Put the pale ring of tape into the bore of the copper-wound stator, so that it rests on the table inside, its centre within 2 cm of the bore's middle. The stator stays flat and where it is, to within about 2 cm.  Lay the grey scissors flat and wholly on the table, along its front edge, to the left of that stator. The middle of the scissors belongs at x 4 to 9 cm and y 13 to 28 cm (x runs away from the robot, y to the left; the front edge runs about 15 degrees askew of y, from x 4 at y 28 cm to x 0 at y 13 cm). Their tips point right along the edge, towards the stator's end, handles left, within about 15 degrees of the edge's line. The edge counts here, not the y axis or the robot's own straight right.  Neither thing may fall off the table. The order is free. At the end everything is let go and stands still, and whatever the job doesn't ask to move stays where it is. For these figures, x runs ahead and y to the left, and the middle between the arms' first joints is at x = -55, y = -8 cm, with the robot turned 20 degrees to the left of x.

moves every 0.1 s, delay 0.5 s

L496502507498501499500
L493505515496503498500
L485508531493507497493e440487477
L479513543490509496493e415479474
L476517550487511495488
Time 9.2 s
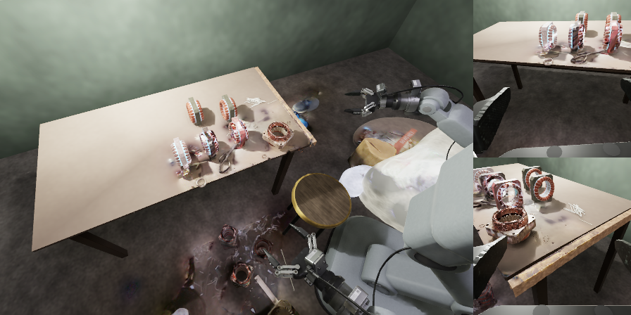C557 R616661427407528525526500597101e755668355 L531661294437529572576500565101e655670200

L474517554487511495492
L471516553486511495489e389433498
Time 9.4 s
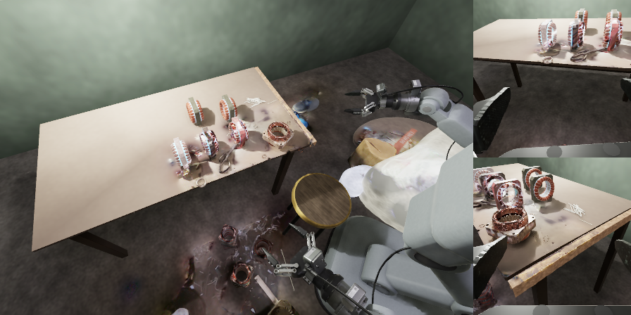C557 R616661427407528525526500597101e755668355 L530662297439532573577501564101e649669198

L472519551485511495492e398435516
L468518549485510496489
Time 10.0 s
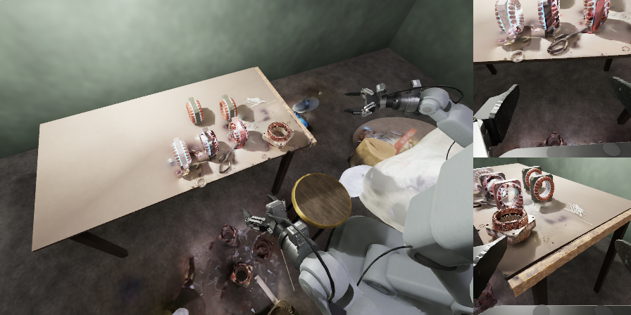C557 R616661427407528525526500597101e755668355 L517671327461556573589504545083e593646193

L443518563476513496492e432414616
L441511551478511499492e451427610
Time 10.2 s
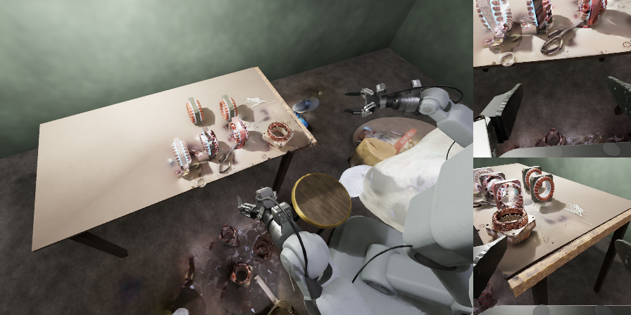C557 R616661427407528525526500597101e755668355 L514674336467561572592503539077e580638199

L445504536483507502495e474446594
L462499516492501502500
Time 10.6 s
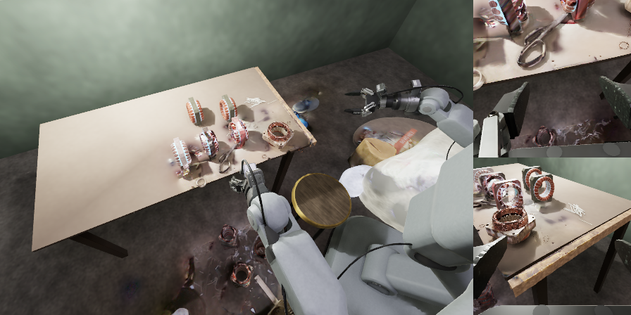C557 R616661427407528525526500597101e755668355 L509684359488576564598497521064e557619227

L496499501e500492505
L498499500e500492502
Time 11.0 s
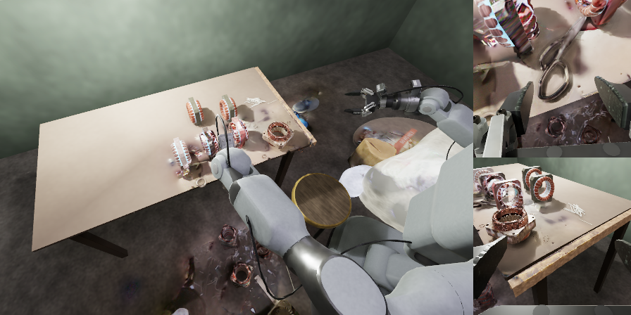C557 R616661427407528525526500597101e755668355 L496686369492585552599500514060e549606252

hold
hold
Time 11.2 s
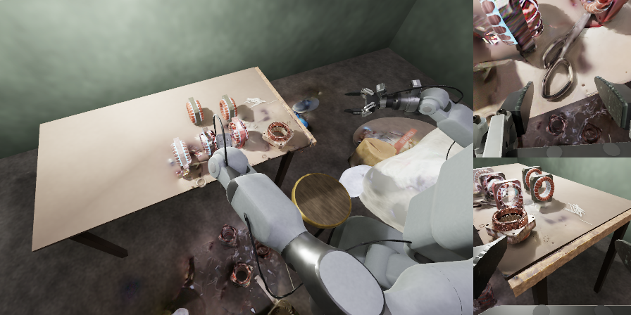C557 R616661427407528525526500597101e755668355 L495686370493585553599500514060e549605253

hold
L499507506500497500500
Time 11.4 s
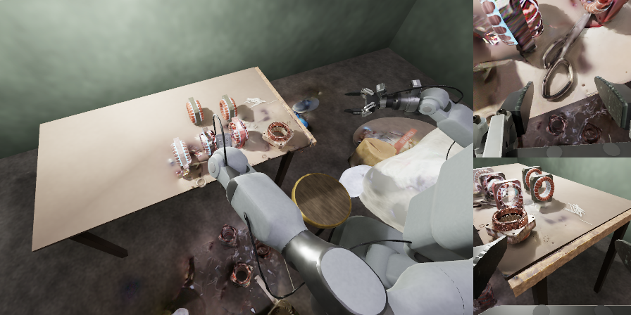C557 R616661427407528525526500597101e755668355 L495686369492585552599500514060e549604253

L498516512500495500500
L500530519500494499500
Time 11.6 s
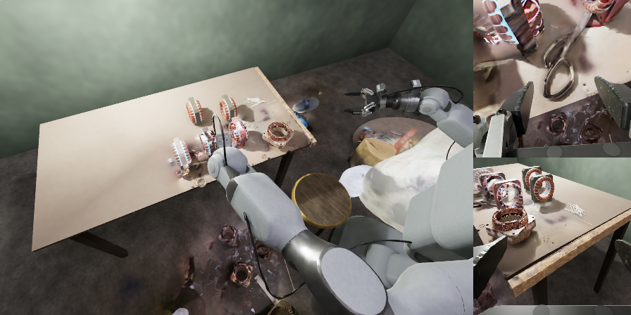C557 R616661427407528525526500597101e755668355 L495686369492585552599501514060e549604254

L498538523499492499500e500513529
L498536519499495499500e501507529
L497529512
L495520503
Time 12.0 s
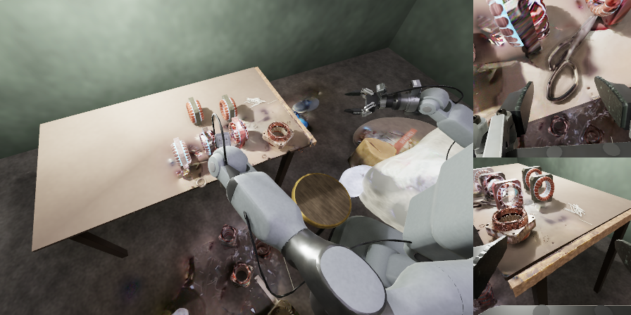C557 R616661427407528525526500597101e755668355 L494688372489585552598501518060e549606256

L498514501
L500507500500500500460
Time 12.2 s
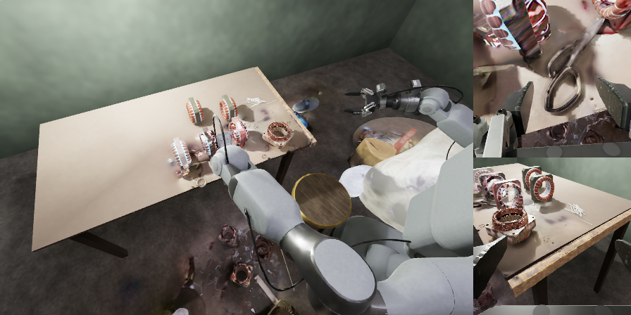C557 R616661427407528525526500597101e755668355 L493695377487585552597500524060e549608261

L500504499500500500460e500494503
L500503498500500500460e500494503
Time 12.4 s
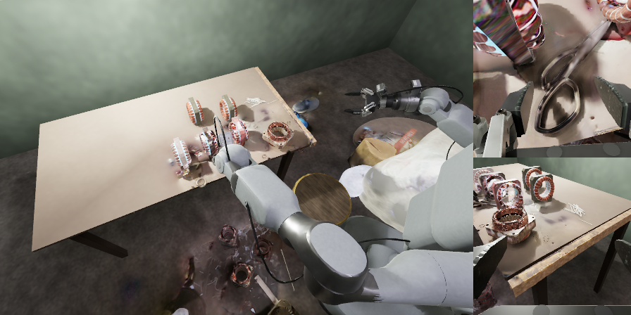C557 R616661427407528525526500597101e755668355 L493700381486585551597501524060e549610266

L500503497499501500461
L501502498499500500461
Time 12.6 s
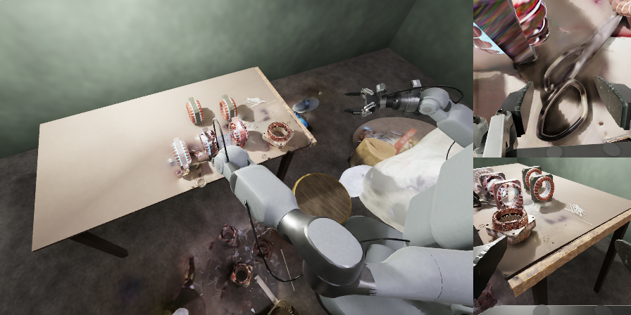C557 R616661427407528525526500597101e755668355 L492703381486585551597501525060e549611267

L501502498499500500461
L498498492500503500490
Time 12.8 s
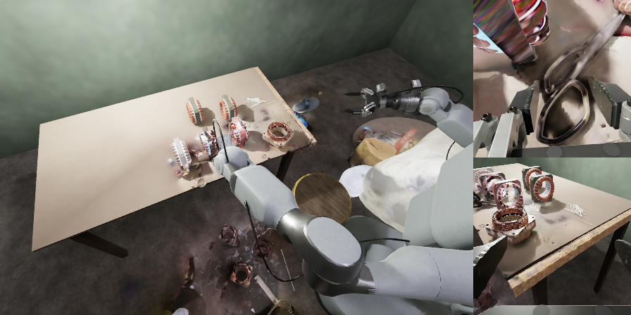C557 R616661427407528525526500597101e755668355 L492703381486584552597500525040e549611268

L495493485500506499490
L495488484499511500490
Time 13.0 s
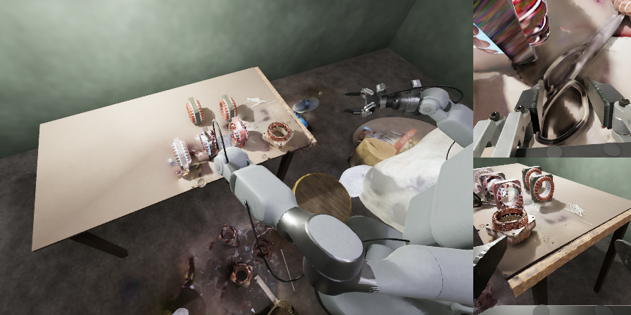C557 R616661427407528525526500597101e755668355 L492703381487585552597501524041e549610268

L494484488500516501490
L495483492501515501490
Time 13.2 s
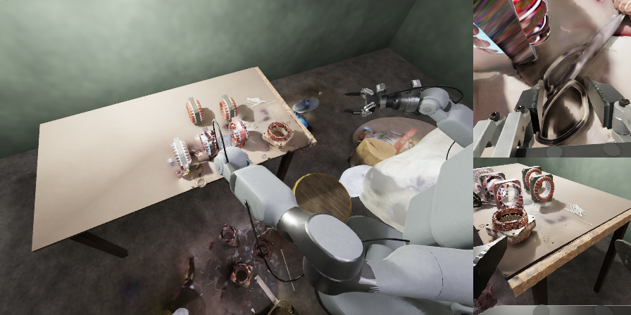C557 R616661427407528525526500597101e755668355 L492703381486585551597501524041e549610268

L495486493500513501490
L497490497500509501490
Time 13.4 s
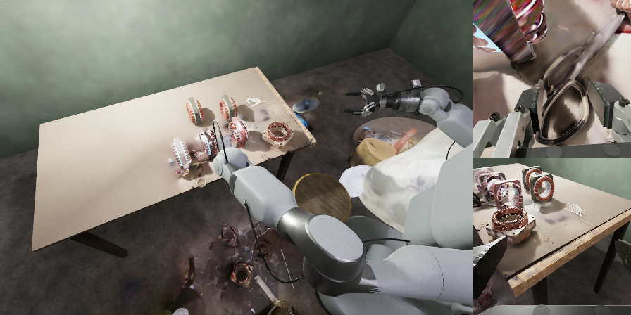C557 R616661427407528525526500597101e755668355 L493703379490585552598500519041e549609268

L495493500500504501490
L497495500
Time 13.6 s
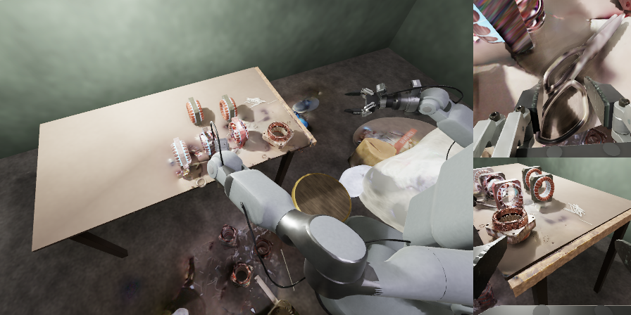C557 R616661427407528525526500597101e755668355 L493700376497585552600500507041e549607268

L498496501
L500497501
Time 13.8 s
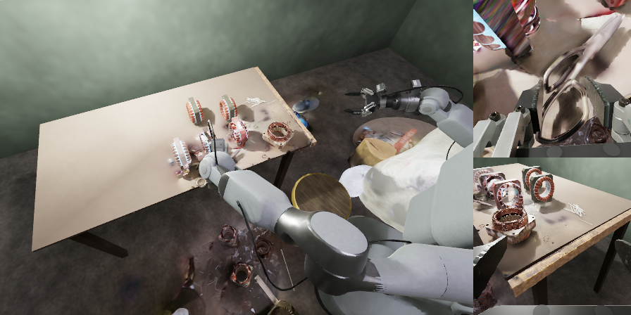C557 R616661427407528525526500597101e755668355 L493698374502585552600500497041e549606270

L500497501
L499497501
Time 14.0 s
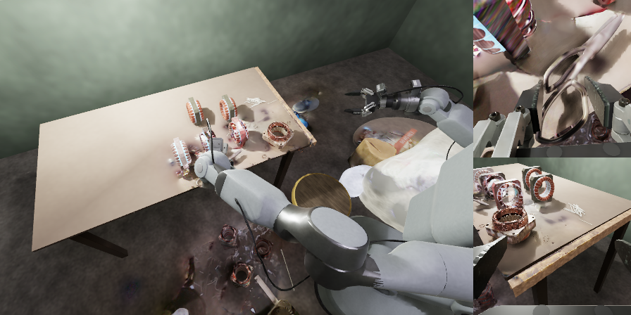C557 R616661427407528525526500597101e755668355 L492697374503585552600500494041e550606271

L499497501
hold
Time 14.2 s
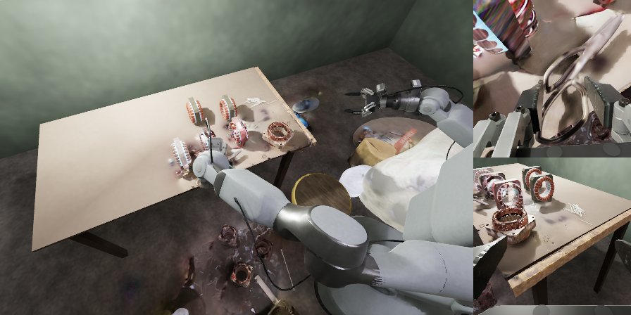C557 R616661427407528525526500597101e755668355 L492697374503585552600500493041e550606271

hold
hold
hold
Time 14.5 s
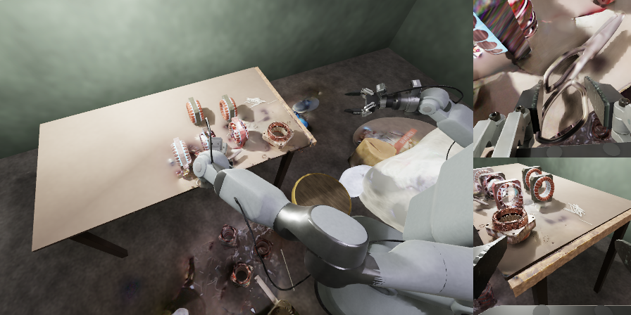C557 R616661427407528525526500597101e755668355 L492697374503585552600500493041e550605271

L504500502500504500490
L507499504500508500490
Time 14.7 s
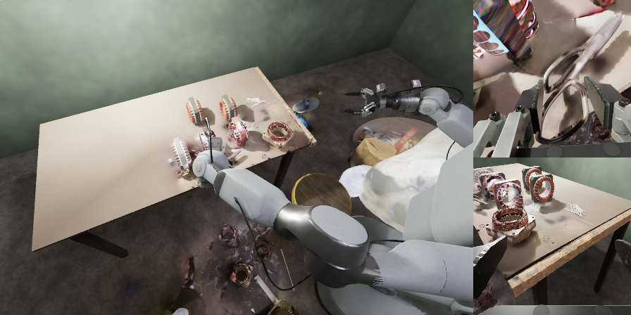C557 R616661427407528525526500597101e755668355 L492696374503585552600501493041e550605271

L515501508500515500490
L522503512500521500490
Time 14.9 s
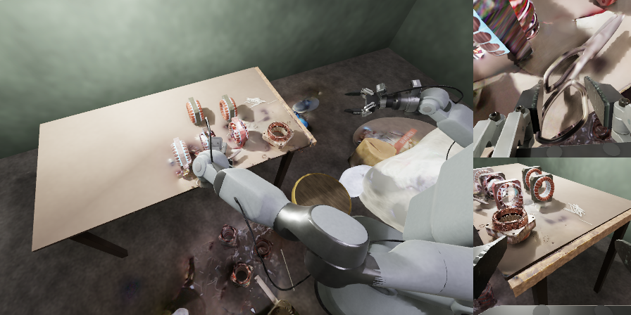C557 R616661427407528525526500597101e755668355 L492696374503585552600501493041e550605272

L528507516500523500490
L529508517500522501490
L520514511499515501490
